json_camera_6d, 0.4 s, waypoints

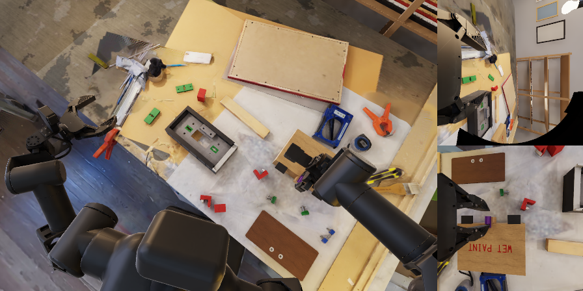R 313 128 873, -1 29 96, 61 -76 24, 43. L -380 -144 819, 64 -62 46, 75 65 -16, 108. Camera 957, 1 -29 -96
{"right": {"position": [0.313, 0.128, 0.873], "rotation": [-0.793, -0.586, 0.166, 0.609, -0.757, 0.239], "gripper": 0.043}, "left": {"position": [-0.380, -0.144, 0.819], "rotation": [0.198, -0.446, -0.873, 0.746, 0.646, -0.161], "gripper": 0.108}}

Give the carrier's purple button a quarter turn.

{"right": {"position": [0.312, 0.128, 0.876], "rotation": [-0.793, -0.586, 0.166, 0.609, -0.756, 0.240], "gripper": 0.021}, "left": {"position": [-0.380, -0.144, 0.819], "rotation": [0.198, -0.446, -0.873, 0.746, 0.646, -0.161], "gripper": 0.108}}
